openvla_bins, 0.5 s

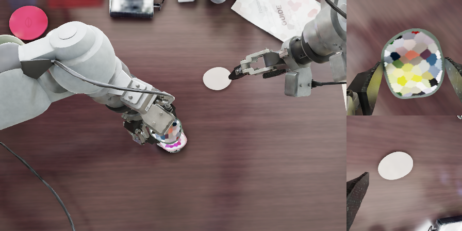R 152 -80 796, -48 22 85, -86 9 -51, 90. L -17 26 805, 37 35 86, -54 84 -10, 60. Camera 872, 8 -24 -97

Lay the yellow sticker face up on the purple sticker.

138 127 144 127 154 120 232 135 136 151 135 85 151 127
